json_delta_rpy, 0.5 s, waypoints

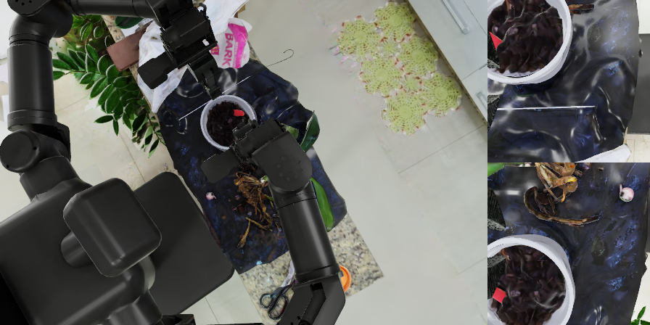R 391 40 152, 0 21 -98, 0 98 21, 26. L 392 202 155, 0 -20 -98, 0 98 -20, 28. Camera 271 -133 1198, 8 13 -99, 83 -55 0

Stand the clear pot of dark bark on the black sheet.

{"right": {"position": {"x": -0.3, "y": 6.0, "z": -43.8}, "rotation": {"roll": -0.1, "pitch": 0.0, "yaw": 0.0}, "grip": 0.29}, "left": {"position": {"x": 0.4, "y": -0.6, "z": -0.2}, "rotation": {"roll": -0.1, "pitch": -0.1, "yaw": 0.0}, "grip": 0.28}}
